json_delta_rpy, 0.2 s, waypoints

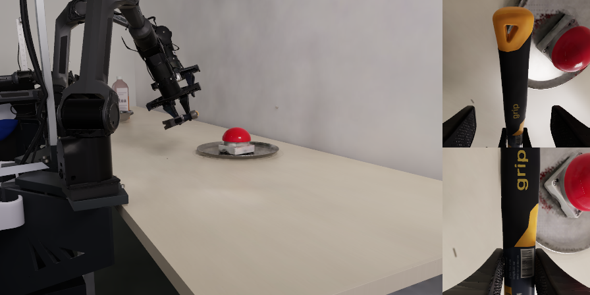R 312 18 119, 45 5 -89, 79 -49 37, 25. L 356 136 172, 15 -46 -87, 79 -48 39, 61. Camera -111 -1047 240, 45 88 -18, 89 -46 0

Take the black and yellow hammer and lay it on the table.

{"right": {"position": {"x": 1.0, "y": 9.0, "z": 13.7}, "rotation": {"roll": 0.6, "pitch": -2.0, "yaw": 2.1}, "grip": 0.00}, "left": {"position": {"x": -6.9, "y": 0.9, "z": -1.1}, "rotation": {"roll": -0.8, "pitch": 0.9, "yaw": -0.1}, "grip": 0.63}}
